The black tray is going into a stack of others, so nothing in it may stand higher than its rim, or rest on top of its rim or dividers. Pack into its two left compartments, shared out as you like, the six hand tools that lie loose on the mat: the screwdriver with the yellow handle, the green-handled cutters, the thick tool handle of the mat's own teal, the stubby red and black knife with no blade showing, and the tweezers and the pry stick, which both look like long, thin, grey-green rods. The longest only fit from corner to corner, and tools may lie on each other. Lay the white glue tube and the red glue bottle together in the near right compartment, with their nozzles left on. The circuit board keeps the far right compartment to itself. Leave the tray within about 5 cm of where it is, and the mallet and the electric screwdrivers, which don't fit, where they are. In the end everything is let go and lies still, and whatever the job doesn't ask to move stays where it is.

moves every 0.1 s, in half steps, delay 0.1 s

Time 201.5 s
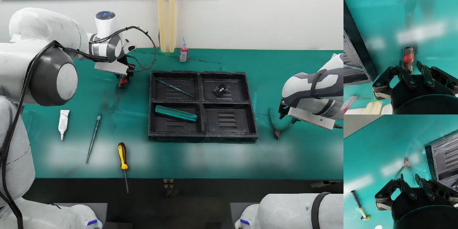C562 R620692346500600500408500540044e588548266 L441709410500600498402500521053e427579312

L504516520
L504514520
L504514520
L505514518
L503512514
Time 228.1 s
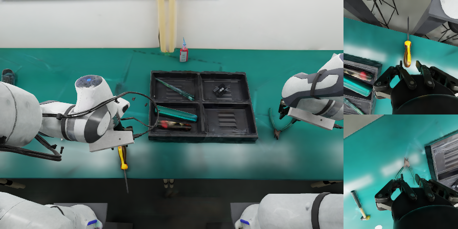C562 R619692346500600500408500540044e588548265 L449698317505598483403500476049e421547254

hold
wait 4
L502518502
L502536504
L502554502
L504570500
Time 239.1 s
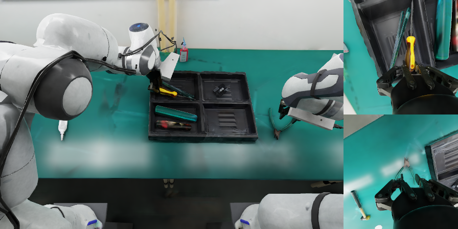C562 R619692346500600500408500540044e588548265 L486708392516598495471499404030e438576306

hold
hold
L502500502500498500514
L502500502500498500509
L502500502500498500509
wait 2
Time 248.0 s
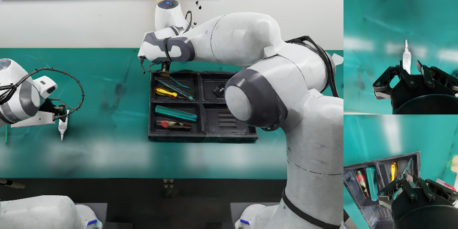C562 R494696405496600498517503599029e552582310 L379700346500600500401500487052e408551272

R505564514505504490490
R505562516505504490490
R507552511505504490490
R510544503505504490490
R510530503505504490490
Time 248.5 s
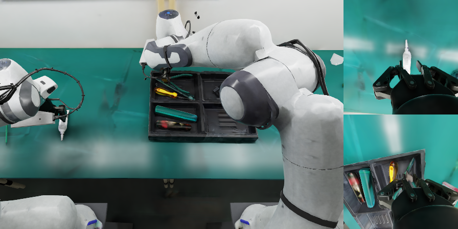C562 R494703404496600497517503598029e551586312 L379700346500600500401500487052e408551272

R510522503505504490490
R510516503505504490490
R510516503505504490490
R510516503505504490490
R510516503505504490490
R508514503505502492490
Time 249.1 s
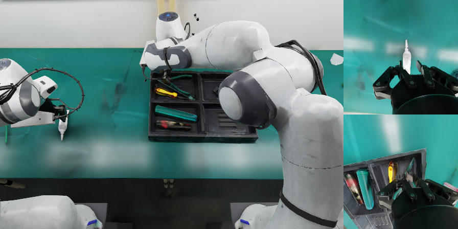C562 R495705405498600498518502598029e550587312 L379700346500600500401500487052e408551272

R506512500502502494490
R506508500
R504502500
R504498502
R502496502
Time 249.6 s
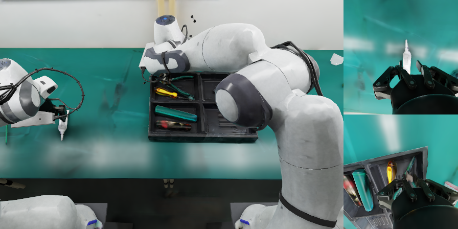C562 R495707405500600500519500598029e549588312 L379700346500600500401500486052e408551272

R502496502
R502496502
R502496502
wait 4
R502496502500500500514
R502496502500500500509
R502496502500500500509
hold
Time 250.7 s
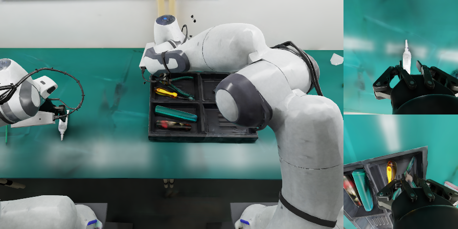C562 R496707405500600500519500598038e549588312 L379700346500600500401500486052e408551272

R496498496
R494500494
R495502492
R495502492
R494502494
R496502494
R498502494
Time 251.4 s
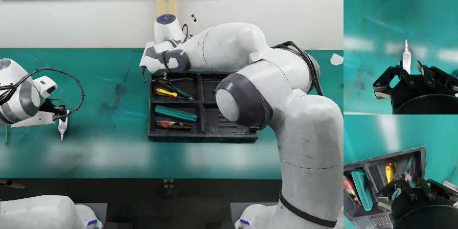C562 R496707405500600500519500598038e549587312 L379700346500600500401500486052e408551272

R500500496
hold
R502482496
R500462498
R500424498502490496500
R500394498506480494500
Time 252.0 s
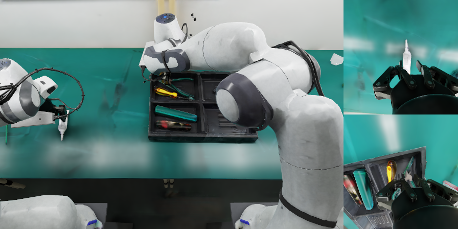C562 R496705405501600500519500598038e549586311 L379700346500600500401500486052e408551272

R504394502515454485532
R510406503522434478532
R521436508526422474531
R533458513528416470517
R544478526530414470500
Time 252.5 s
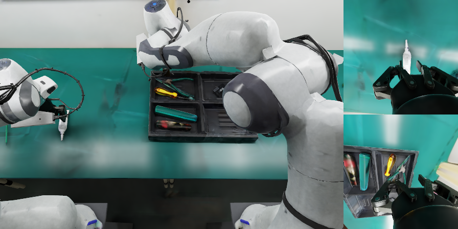C562 R496686408511598516480487597070e550578305 L379700346500600500401500486052e408551272

R552492532530412470500
R553498534528412470500
R553500534528412470500
R552498532528412470500
R548498532528412470500
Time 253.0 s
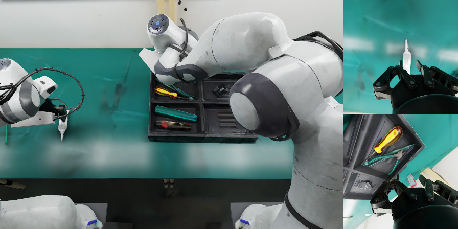C562 R504686416514591540433479571070e552574302 L379700346500600500401500486051e408551272

R548496530528412470500
R546496530526412470500
R546494530526412470500
R544494532526414470500
R538498531526420472500
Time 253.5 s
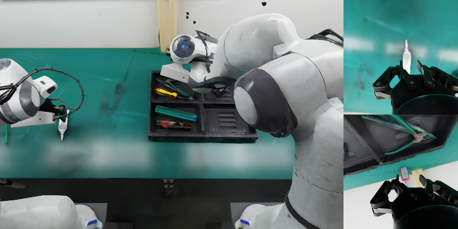C562 R513686423501579562403486520070e553573303 L379700346500600500401500486051e408551272

R527504534518428471500
R508510531518452481500
R493510538515468487500e376592498
R489512539515478491500e398584502
R483506535513484491500
